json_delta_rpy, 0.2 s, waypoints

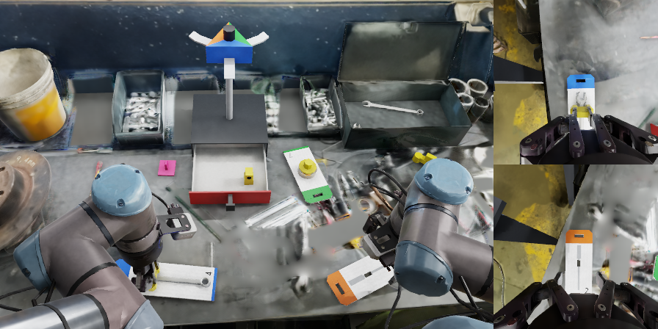R 339 -313 42, 0 1 -100, 91 42 0, 74. L 325 158 49, 0 1 -100, 100 -9 0, 25. Camera 5 3 847, 59 -4 -81, -3 -100 3

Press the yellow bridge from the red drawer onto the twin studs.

{"right": {"position": {"x": 0.1, "y": 0.2, "z": 0.1}, "rotation": {"roll": 0.1, "pitch": 0.0, "yaw": -0.1}}, "left": {"position": {"x": -0.7, "y": -0.1, "z": -2.2}, "rotation": {"roll": 0.0, "pitch": 0.0, "yaw": -0.1}, "grip": 0.05}}
